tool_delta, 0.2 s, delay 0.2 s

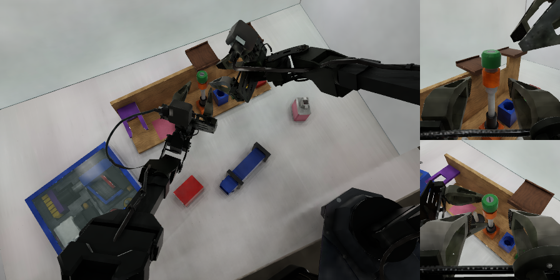R 13 554 378, -75 59 29, 38 3 93, 48. L -33 615 375, 31 1 95, 95 1 -31, 52. Camera 763, -1 94 35, 100 1 0

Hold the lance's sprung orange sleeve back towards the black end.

R500500500500500500501 L501502508499500500501
